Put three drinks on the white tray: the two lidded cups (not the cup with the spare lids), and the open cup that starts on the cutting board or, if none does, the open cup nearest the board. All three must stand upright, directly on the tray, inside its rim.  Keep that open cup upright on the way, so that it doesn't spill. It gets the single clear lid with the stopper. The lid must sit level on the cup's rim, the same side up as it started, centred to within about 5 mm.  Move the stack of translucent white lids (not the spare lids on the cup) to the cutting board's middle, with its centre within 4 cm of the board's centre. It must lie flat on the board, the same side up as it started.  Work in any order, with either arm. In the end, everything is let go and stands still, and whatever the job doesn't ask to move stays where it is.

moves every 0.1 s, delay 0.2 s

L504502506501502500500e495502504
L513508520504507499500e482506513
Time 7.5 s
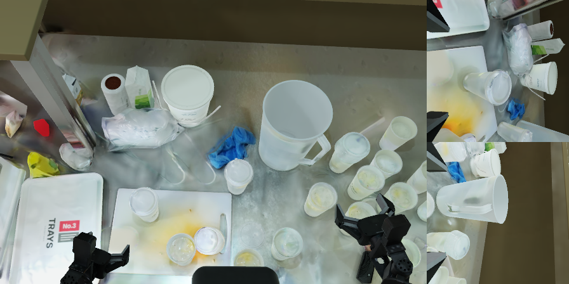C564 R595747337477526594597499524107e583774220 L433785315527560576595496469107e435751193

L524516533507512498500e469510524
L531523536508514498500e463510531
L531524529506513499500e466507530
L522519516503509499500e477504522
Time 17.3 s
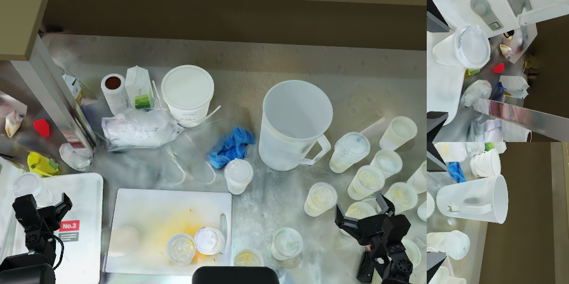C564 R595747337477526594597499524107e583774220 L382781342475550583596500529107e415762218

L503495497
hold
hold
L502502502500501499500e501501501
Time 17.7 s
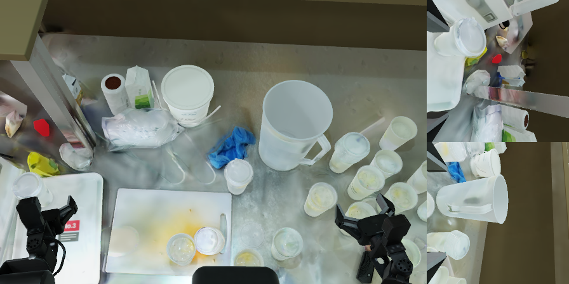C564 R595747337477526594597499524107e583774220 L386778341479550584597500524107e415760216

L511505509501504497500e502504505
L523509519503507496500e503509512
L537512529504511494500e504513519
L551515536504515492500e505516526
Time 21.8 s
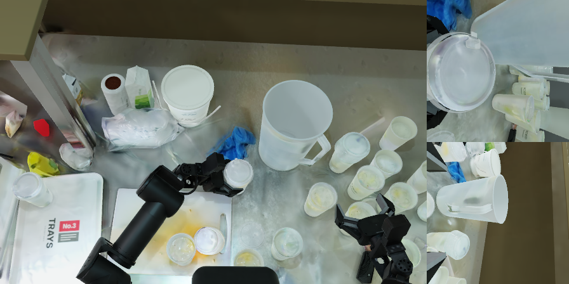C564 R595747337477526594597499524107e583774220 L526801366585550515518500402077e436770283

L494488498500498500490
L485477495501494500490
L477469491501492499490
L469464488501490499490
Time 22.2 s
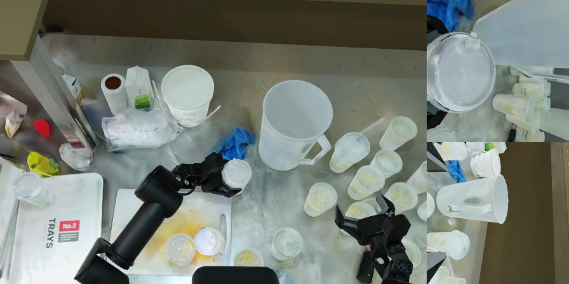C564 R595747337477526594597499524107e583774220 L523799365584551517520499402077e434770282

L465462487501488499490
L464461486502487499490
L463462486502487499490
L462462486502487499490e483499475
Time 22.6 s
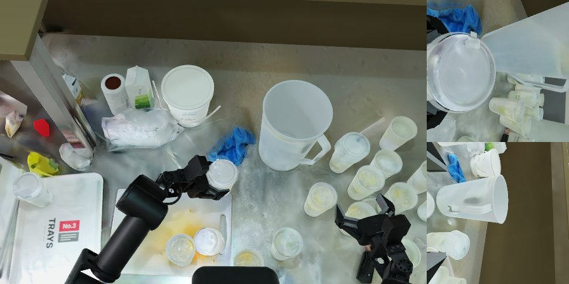C564 R595747337477526594597499524107e583774220 L511787360580551530535499407077e426771272

L461463487502487499490e486499477
L460463487502487500490
L460464486501487500490
L461463486502486499490
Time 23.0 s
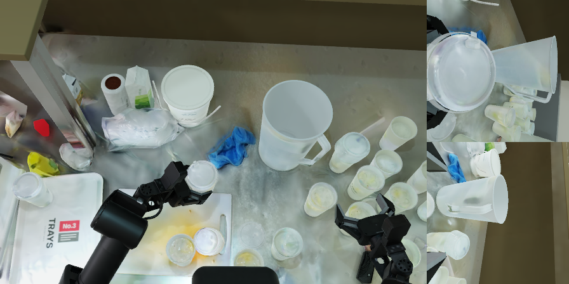C564 R595747337477526594597499524107e583774220 L495774353574551544552499415077e420771262

L461463487502486499490
L465467488502488499490
L468470491503489500490
L482482495502494500490
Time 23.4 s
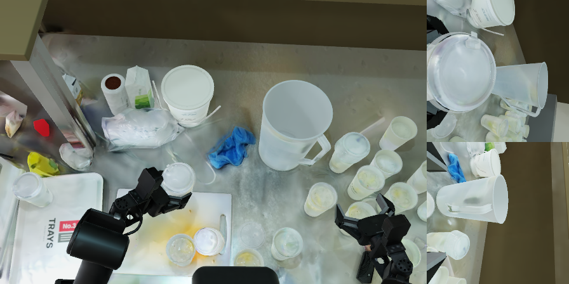C564 R595747337477526594597499524107e583774220 L480761346564551557567499426077e421772257

L493491500
L499497501
L498497502
L498497501
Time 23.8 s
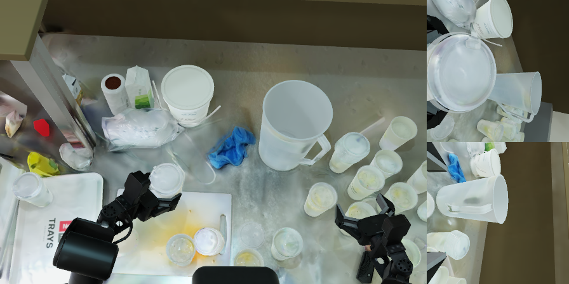C564 R595747337477526594597499524107e583774220 L474756344560550562572499430077e420772257

L498497502e503502499
L498498502e505503499
L502498500
L502498499
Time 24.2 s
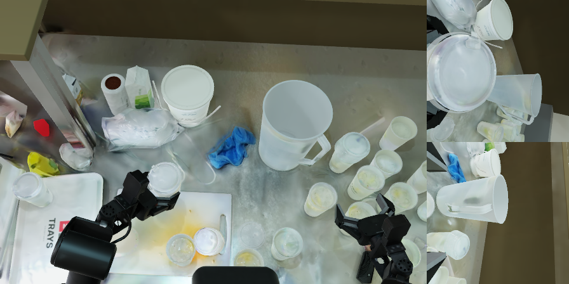C564 R595747337477526594597499524107e583774220 L473755345560550563572500431077e419772257

L499497500
L497497502
L498497502e504502499
L499498502e505503499
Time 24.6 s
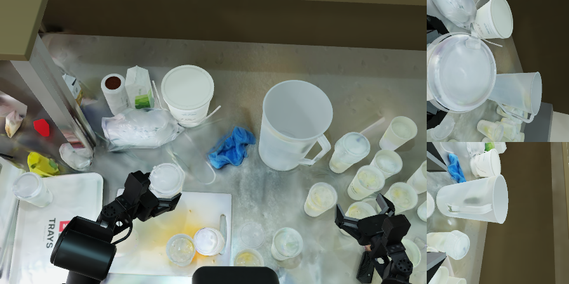C564 R595747337477526594597499524107e583774220 L474756344560551562572499430077e419772257

L499498501e506503499
L502498499
L502498499
L499497501
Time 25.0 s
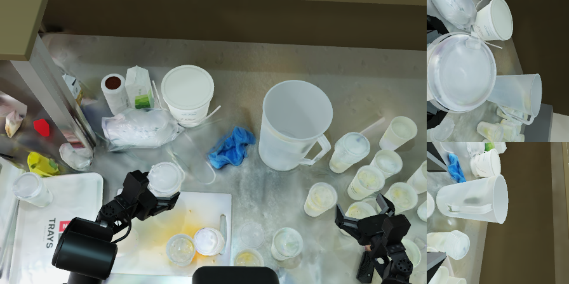C564 R595747337477526594597499524107e583774220 L474756344560550562572499430077e420772257

L498497502
L498497502e504502499
L499498501e505503499
L499498501e505503498
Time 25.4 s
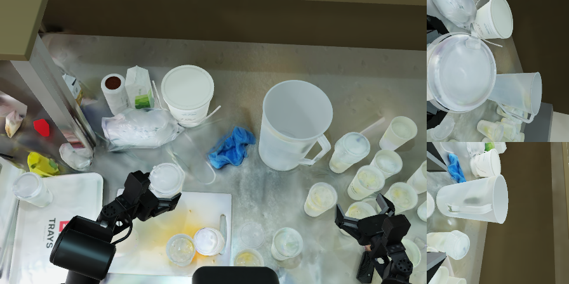C564 R595747337477526594597499524107e583774220 L474755344560551562572499430077e419772257

L502498499
L501498499
L498497502
L498497502
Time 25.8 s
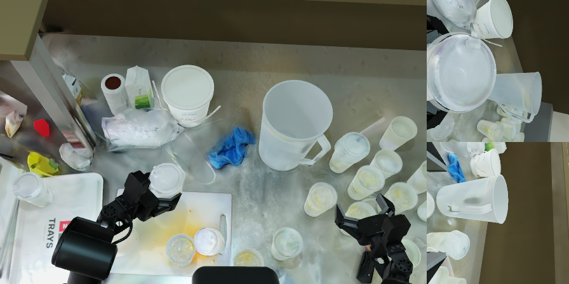C564 R595747337477526594597499524107e583774220 L474756344560550562572499430077e420772257

L499497502e505503499
L499498501e506503498
L499498502e506503498
L503498499
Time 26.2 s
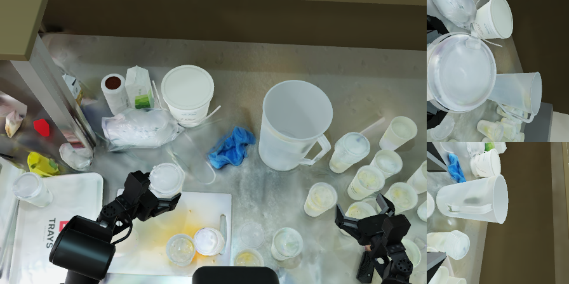C564 R595747337477526594597499524107e583774220 L474755344560551562572500431077e419771257

L502498499
L498497502
L497497502e504502499
L498497502e505503499
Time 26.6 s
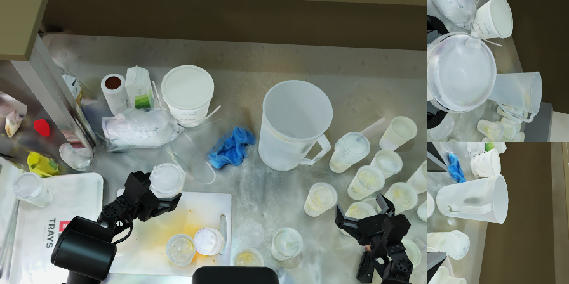C564 R595747337477526594597499524107e583774220 L474756344560551562572499430077e419772257

L499498501e505503498
L499498501e505503498
L502499499
L502498499
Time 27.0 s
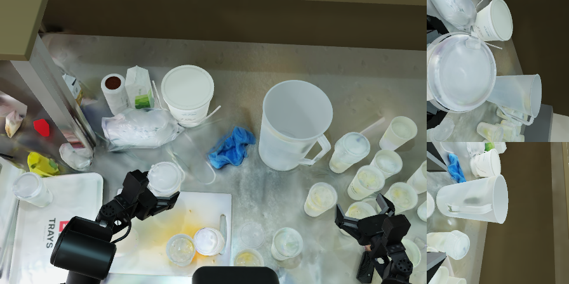C564 R595747337477526594597499524107e583774220 L473755345559550563573500431077e419772257

L499498500
L498498501e504502499
L499499501e505503498
Le506503498
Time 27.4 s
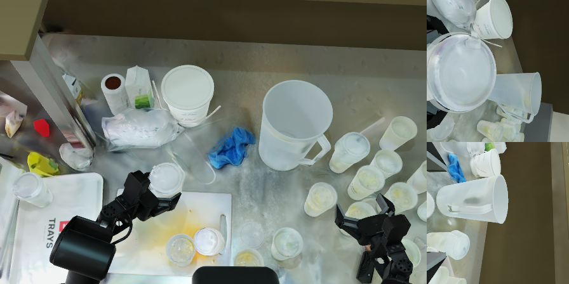C564 R595747337477526594597499524107e583774220 L474755344560550562572500431077e419772257

L502499500
L502498499
L499499502501499500490e499500498
L493502507501496499490e500501493
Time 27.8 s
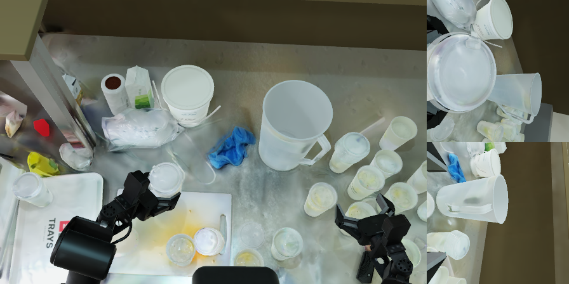C564 R595747337477526594597499524107e583774220 L474755344560550562572499431077e419772257

L488507511501493498490e499501484
L481513515502489497490e499501476
L473517518502486497490e498501469
L465523518501482496490e498499466
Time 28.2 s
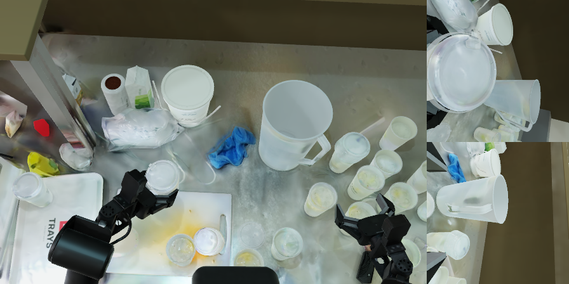C564 R595747337477526594597499524107e583774220 L469757349555547569578500438077e419772251

L455526518501478495490e498496462
L443531514499475495490e497493458
L430535508498471496490e497490457
L419538500498468497490e497487455
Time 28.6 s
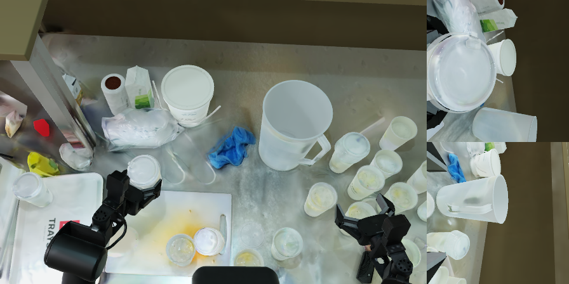C564 R595747337477526594597499524107e583774220 L452767356534543584593496464077e418770236

L410540488497466497490e497483454
L404540476496464498490e497480456
L401538464495463500490e497478459
L404534453495465502490e498477463
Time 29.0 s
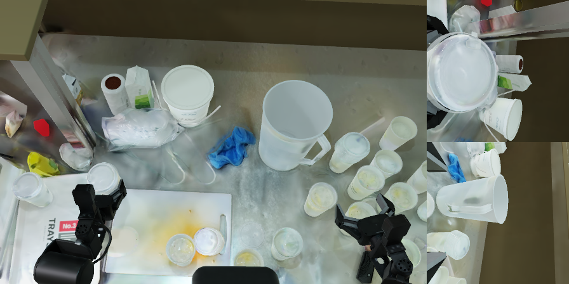C564 R595747337477526594597499524107e583774220 L416782351492544589599491513077e418764220

L410528447495468503490e498477467
L421522445495471503490e498479473
L436515449495476503490e498481479
L453509459496482503490e499486485
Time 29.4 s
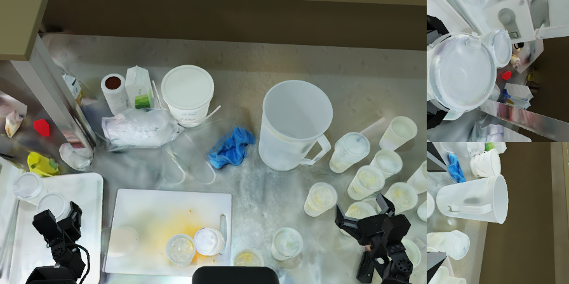C564 R595747337477526594597499524107e583774220 L380793330452549572582496557077e417756207

L472503475498489502490e499491491
L489500490500496501490e500496496
L497498498
L499497500
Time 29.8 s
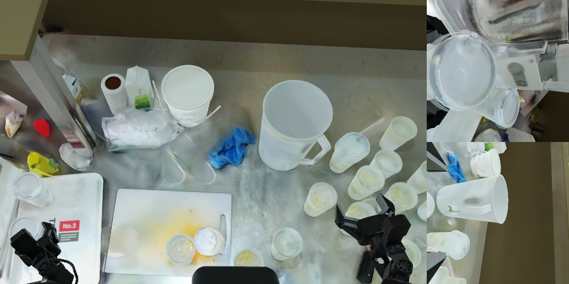C564 R595747337477526594597499524107e583774220 L368796319439551561571500571077e417752203

L499497500
L499497501
L499497501
L499497501
L499497500
L499498500
L499498501
L499498501
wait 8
L500504500
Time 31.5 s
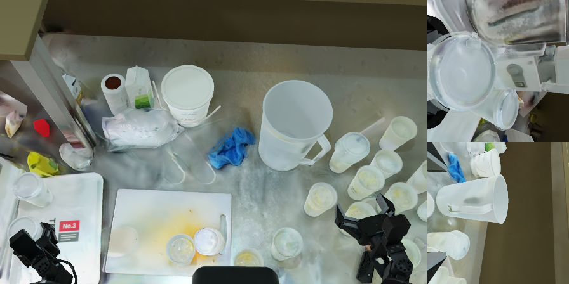C564 R595747337477526594597499524107e583774220 L368796318439550561571500571077e417752202

L500507500
L502509499
L502508499
L501507500
L501505500
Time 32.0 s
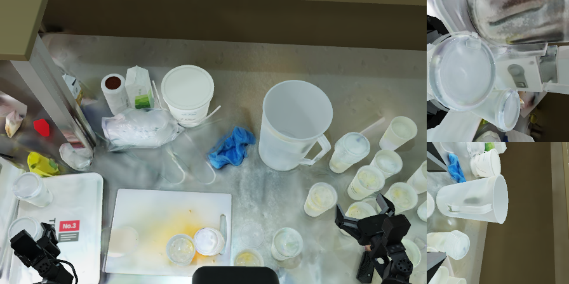C564 R595747337477526594597499524107e583774220 L367798318439550561571500571077e418752203

L501505500
L502506500
L502507499
L502505499
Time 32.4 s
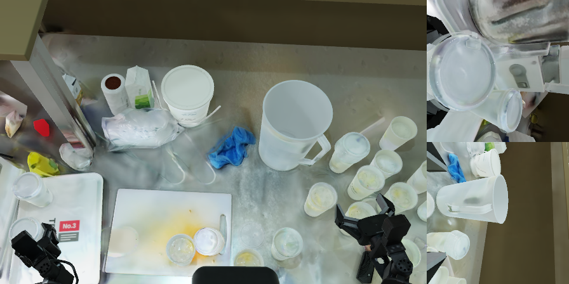C564 R595747337477526594597499524107e583774220 L367800319438550561571500571077e418753203

L501503499
L501503499
L501503499
L501503500
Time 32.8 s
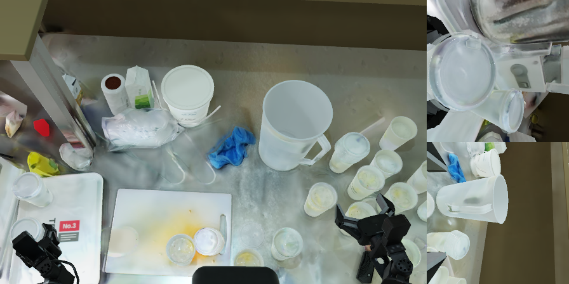C564 R595747337477526594597499524107e583774220 L367800319438549561571500571077e418753203

L501502500
L501502499
L501502499
L501502499
L501502499
L501502499
L501502500
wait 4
L501501499500500500531
L501501499500500500531
L501501500500500500528
L499499500500500500511
hold
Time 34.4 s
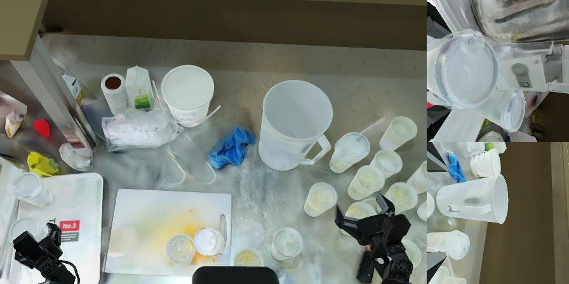C564 R595747337477526594597499524107e583774220 L368801319439550561571500571101e418753203

L499498500
L498498500
L498498500
L503490496
L508483492500501500500
L511465493500505500500
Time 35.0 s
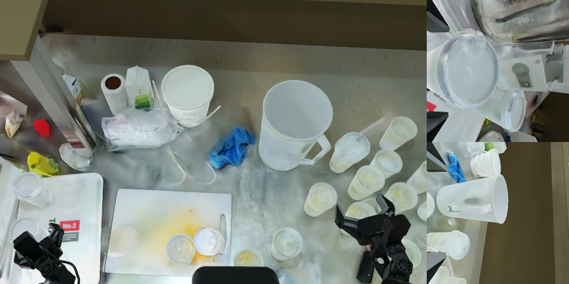C564 R595747337477526594597499524107e583774220 L368800318439550561571500571107e418752202

L512452494499508500500
L509443500500511502500
L507442504500512502500
L504442507499512501500
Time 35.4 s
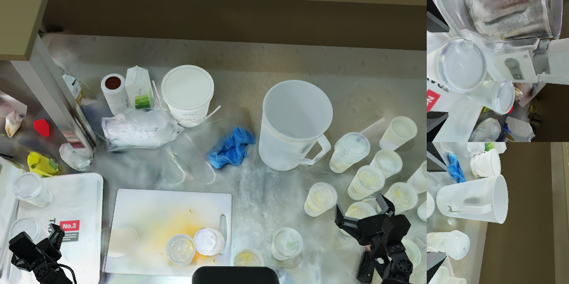C564 R595747337477526594597499524107e583774220 L374784316447552567578499563107e415743197

L503441510500513502500
L501448510500511503500
L500456508500509502500
L500474505500506501500
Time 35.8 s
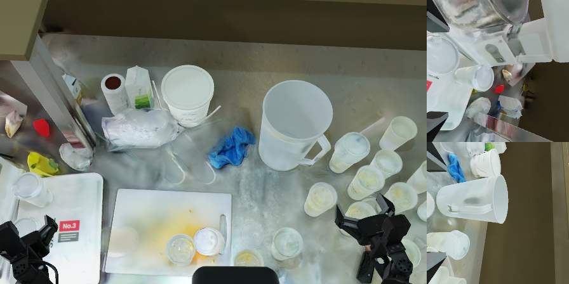C564 R595747337477526594597499524107e583774220 L377764320460553575588499548107e409733195

L497489502
L499498500
L500498500
hold
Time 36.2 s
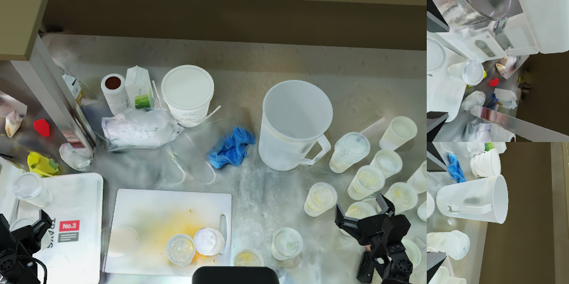C564 R595747337477526594597499524107e583774220 L377758321463553577590499544107e406729196

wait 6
L500501501e500501501
L502503503501501499500e500505502
L505507507502502497500e501509503
L508512511503503495500e502514505
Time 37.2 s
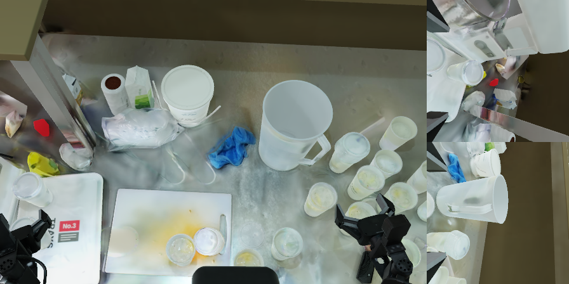C564 R595747337477526594597499524107e583774220 L377757322464552577590499543107e406730197

L511516514504504494500e503519507
L516519517504506493500e504523509
L522522521505508492500e505526512
L528524525506509491500e506529515
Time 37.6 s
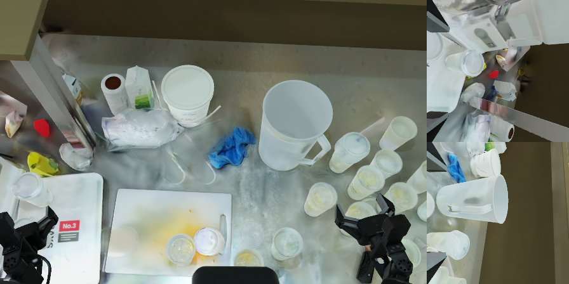C564 R595747337477526594597499524107e583774220 L381762326471551581592492538107e406735199

L535526528506510490500e507531518
L543525531506513490500e508532522
L552524534507515490500e509533525
L560522536507517491500e510533529
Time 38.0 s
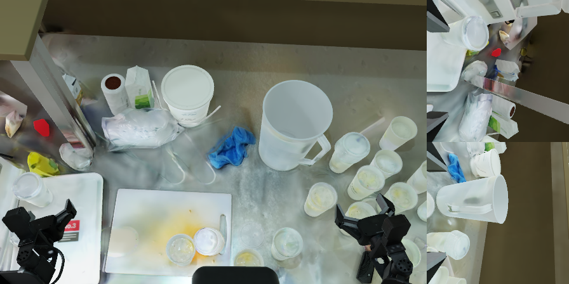C564 R595747337477526594597499524107e583774220 L395773339492545589595477520107e409747207

L571520536507519491500e511533532
L580516535508521491500e512531535
L589512532508524492500e513529538
L595508527508526494500e514527541
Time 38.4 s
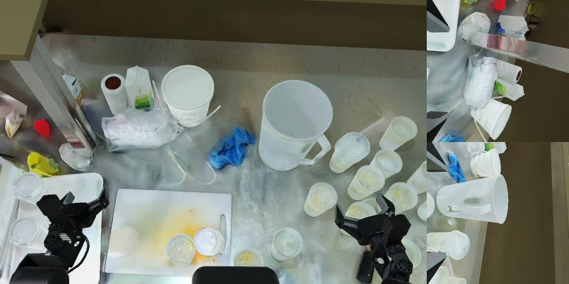C564 R595747337477526594597499524107e583774220 L421781354522535591594466491107e412760219

L600503521509528496500e514523544
L605501513509530498500e515520545
L606499505509531500500e515517547
L605497496509532501500e515513548
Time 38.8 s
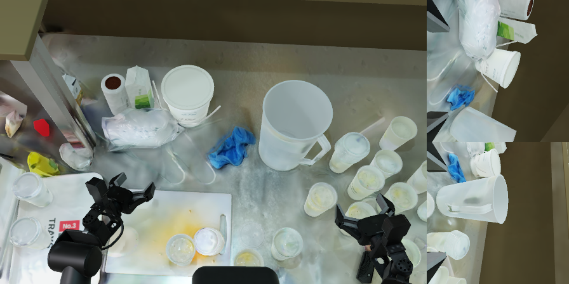C564 R595747337477526594597499524107e583774220 L455783362553524581583465456107e416768233

L601498486509533504500e515509548
L594501478509534506500e515505547
L585504471509534508500e515502546
L574509466509533510500e514498544
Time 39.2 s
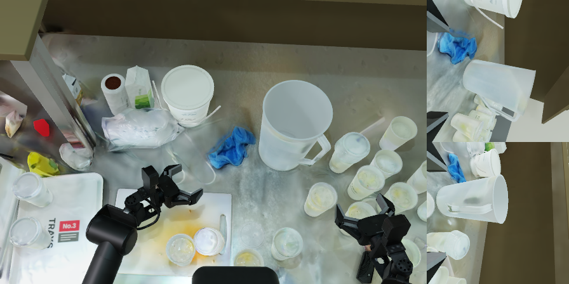C564 R595747337477526594597499524107e583774220 L496783360584519551555476420107e421773252

L563513462509532512500e513495542
L551518461509530513500e512493539
L539521462508529514500e511491537
L527525465507527516500e510490534
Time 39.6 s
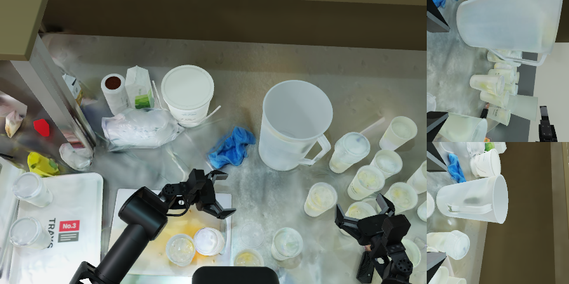C564 R595747337477526594597499524107e583774220 L527789345594532507509494401107e426772271

L517525470508524516500e509489531
L508525474507522515500e508489527
L501525479506520515500e507489524
L497523485506516514500e506489521
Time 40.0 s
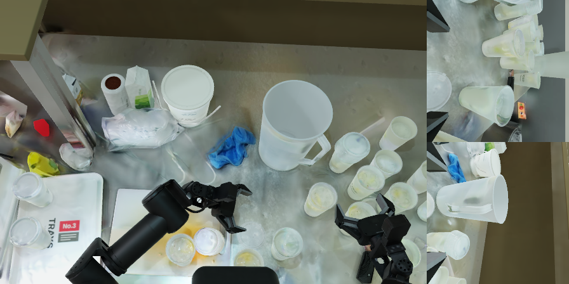C564 R595747337477526594597499524107e583774220 L535799332582553479474501403107e429768283

L495519489505513512500e505491517
L493516492503511510500e504492513
L494511495503508507500e503494510
L496507498502504504500e501496506
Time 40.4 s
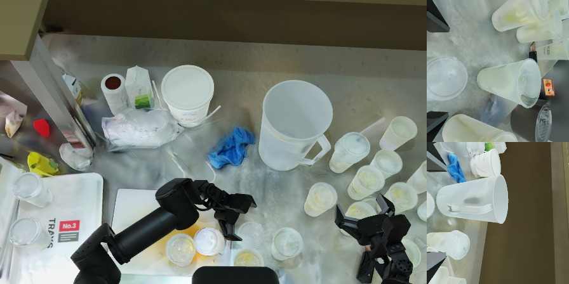C564 R595747337477526594597499524107e583774220 L534807327568566468457501410107e431765289

L498503499e501498502
L499502500
hold
hold
